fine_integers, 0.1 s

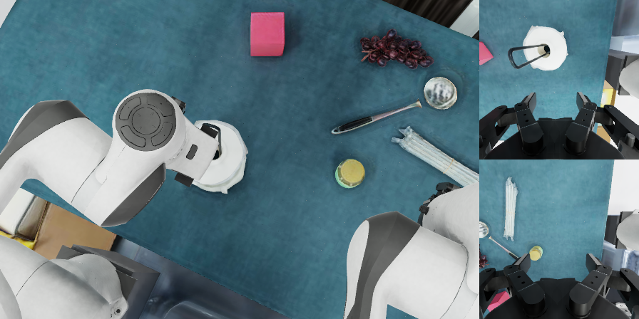R 334 -251 313, 1 1 -100, -100 -1 -1, 85. L 300 190 274, 10 13 -99, -99 4 -9, 64. Camera 156 -22 1254, 17 8 -98, 42 -91 0
33416,-25095,31263,-22183,22050,13,8496,30005,18954,27361,-20657,21451,380,6364

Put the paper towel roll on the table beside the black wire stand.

33416,-25095,31263,-22183,22050,13,8496,28740,16523,24484,-19876,20608,302,6400
